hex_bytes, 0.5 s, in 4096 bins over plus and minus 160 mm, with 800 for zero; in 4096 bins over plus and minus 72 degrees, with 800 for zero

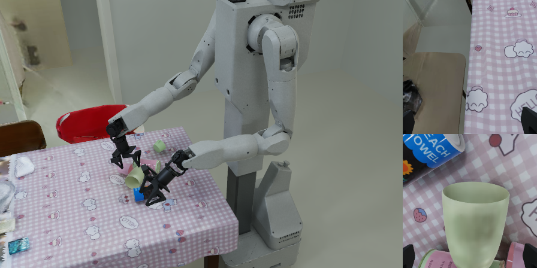R -346 1200 1480, 26 95 -16, -93 29 21, 89. L -224 1086 1142, -71 60 -38, -37 14 92, 89. Base. Head 0 66. Camera 1320, 0 56 83, 100 0 0

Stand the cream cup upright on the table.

6E682E92F80E75F80C01D800800800800800800021800800800800800
